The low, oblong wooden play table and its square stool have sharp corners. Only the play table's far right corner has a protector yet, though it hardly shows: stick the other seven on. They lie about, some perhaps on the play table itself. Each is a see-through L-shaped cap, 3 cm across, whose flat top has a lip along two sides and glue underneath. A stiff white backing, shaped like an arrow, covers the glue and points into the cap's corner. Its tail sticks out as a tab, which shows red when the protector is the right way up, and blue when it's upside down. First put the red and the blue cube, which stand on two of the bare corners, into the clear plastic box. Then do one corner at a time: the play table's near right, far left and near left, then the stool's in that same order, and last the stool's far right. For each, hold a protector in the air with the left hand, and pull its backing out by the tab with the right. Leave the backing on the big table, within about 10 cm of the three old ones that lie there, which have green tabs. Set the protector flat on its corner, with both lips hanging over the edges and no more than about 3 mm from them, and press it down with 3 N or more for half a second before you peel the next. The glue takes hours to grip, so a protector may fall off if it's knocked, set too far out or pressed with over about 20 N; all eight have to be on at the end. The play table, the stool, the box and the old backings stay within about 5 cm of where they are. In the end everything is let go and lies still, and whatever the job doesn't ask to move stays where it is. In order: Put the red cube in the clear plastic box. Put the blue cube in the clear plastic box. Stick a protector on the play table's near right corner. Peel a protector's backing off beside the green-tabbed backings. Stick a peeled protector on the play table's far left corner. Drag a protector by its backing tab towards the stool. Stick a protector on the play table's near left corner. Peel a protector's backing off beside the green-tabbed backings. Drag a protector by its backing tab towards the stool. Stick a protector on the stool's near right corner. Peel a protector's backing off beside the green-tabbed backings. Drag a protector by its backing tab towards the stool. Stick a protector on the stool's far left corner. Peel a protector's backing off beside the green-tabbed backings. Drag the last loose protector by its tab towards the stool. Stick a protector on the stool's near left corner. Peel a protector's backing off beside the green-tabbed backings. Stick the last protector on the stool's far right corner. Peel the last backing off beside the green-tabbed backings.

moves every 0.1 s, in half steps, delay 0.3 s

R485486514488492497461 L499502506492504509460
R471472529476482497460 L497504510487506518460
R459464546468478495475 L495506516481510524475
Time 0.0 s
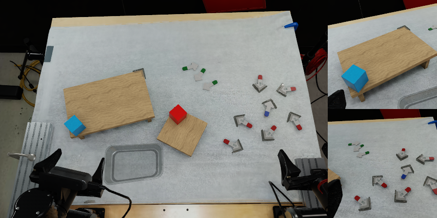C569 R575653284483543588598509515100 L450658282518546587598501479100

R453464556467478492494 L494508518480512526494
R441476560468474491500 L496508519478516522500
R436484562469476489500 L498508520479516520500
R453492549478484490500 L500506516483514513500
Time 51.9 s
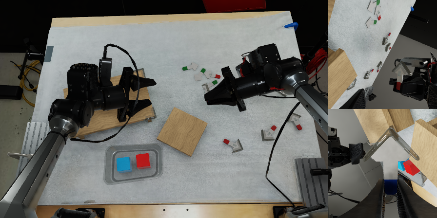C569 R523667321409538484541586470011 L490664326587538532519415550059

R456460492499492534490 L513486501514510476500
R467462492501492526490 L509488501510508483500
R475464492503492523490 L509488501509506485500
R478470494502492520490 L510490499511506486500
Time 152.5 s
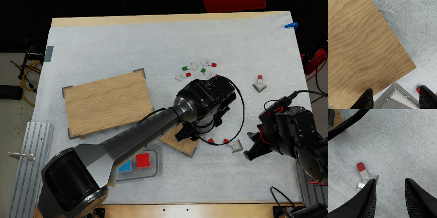C569 R557680302474585546581493558029 L524688308514599506584485552044

R446490496521506503500 L498476520501500487490
R445492498523506504500 L499478518501500487490
R436496499525506505500 L498480520500500488490
R425496497526506504500 L499478518503500488490
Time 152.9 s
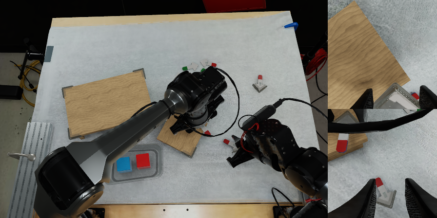C569 R546678300473579555580487558029 L522686313519598507583481553044

R428508511526506504500 L502480513502500489490
R438514522523506504500 L505480508501500491490
R451514524520506505500 L507484500500502493490
R469520526514504504500 L508486498500502493490
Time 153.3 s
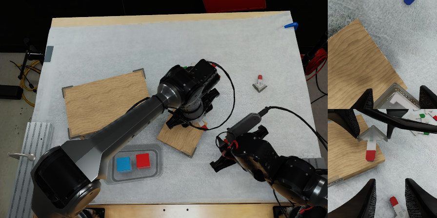C569 R535676299470570565580482556029 L520685316521597507582478554044

R480522526511504502500 L508486498500502493490
R486524524509504501500 L508486498501502494490
R491524523507504500500 L507488500
R497522521505504499500 L506492501
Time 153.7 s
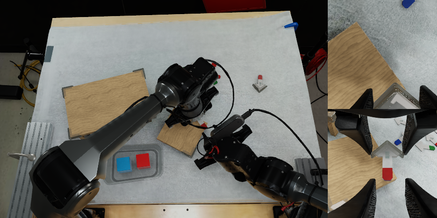C569 R527679303469563571581478554029 L520685316522597507581477554044

R499520518504504498500 L504496500
R500520516 L502498501
R500520516 L502498501
R499518513
